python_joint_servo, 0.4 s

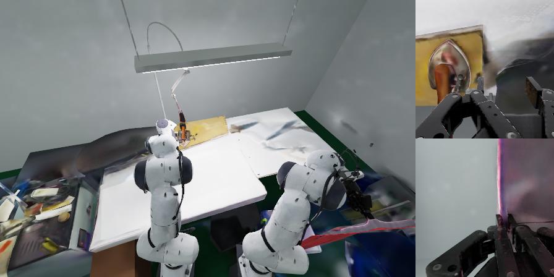R joints -10 25 -37 -108 -53 74 40, 157 -694 1123, -98 -17 -9, 9 -1 -100, 9. L joints -4 23 18 -110 -11 158 1, 713 391 970, 42 14 -90, -30 95 0, 55. Camera -110 62 1908, 67 2 -74, 4 -100 2
right.servo_j([-0.178, 0.432, -0.642, -1.876, -0.928, 1.284, 0.695])
right.gripper.move(0.009)
left.servo_j([-0.063, 0.410, 0.309, -1.912, -0.200, 2.756, 0.015])
left.gripper.move(0.055)

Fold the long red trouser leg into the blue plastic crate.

right.servo_j([-0.172, 0.432, -0.644, -1.873, -0.934, 1.278, 0.693])
right.gripper.move(0.000)
